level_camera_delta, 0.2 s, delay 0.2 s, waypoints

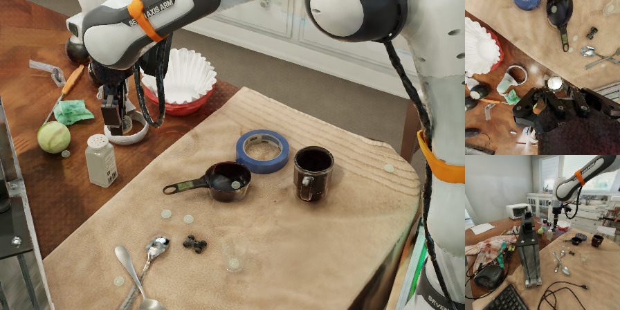R -210 934 1082, -2 100 -1, -4 -2 -100, 44. Camera 1084, 0 68 73, 100 0 0

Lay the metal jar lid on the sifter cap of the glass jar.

R452508506501504497459
